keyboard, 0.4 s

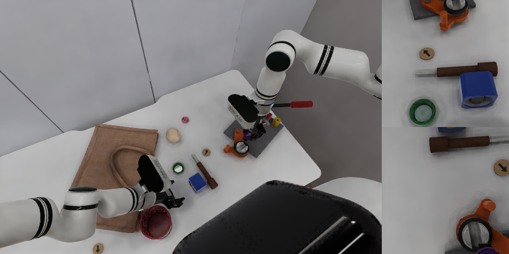R 200 644 356, 2 100 -5, -48 6 87, 31. L -50 690 171, 47 83 30, 55 0 -84, 58. Camera 776, 0 86 51, 100 0 0

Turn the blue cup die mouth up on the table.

R> d9 f10 w8 i2 q6 j1 x7 L> z2
